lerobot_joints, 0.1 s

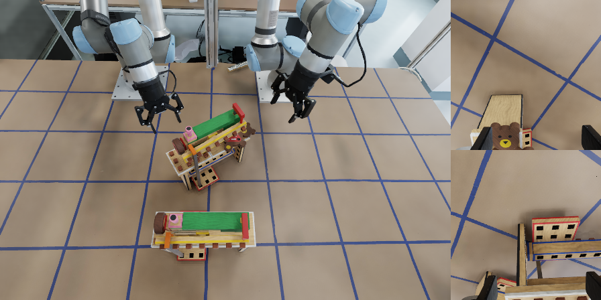R joints 95 -102 134 -147 -78 157, 432 -144 202, 40 24 -89, -51 86 0, 87. L joints -81 -73 -117 -73 77 -113, 418 239 274, 13 -21 -97, 85 52 0, 88. Camera 869 24 809, -50 5 -87, 2 100 4
{"right_j1.pos": 95.3, "right_j2.pos": -102.4, "right_j3.pos": 133.8, "right_j4.pos": -147.4, "right_j5.pos": -78.2, "right_j6.pos": 157.5, "right_grip.pos": 100, "left_j1.pos": -81.4, "left_j2.pos": -73.1, "left_j3.pos": -117.1, "left_j4.pos": -73.3, "left_j5.pos": 76.8, "left_j6.pos": -113.0, "left_grip.pos": 100}

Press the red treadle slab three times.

{"right_j1.pos": 93.6, "right_j2.pos": -104.6, "right_j3.pos": 132.9, "right_j4.pos": -144.1, "right_j5.pos": -77.3, "right_j6.pos": 155.9, "right_grip.pos": 100, "left_j1.pos": -81.4, "left_j2.pos": -73.1, "left_j3.pos": -117.1, "left_j4.pos": -73.3, "left_j5.pos": 76.8, "left_j6.pos": -113.0, "left_grip.pos": 100}
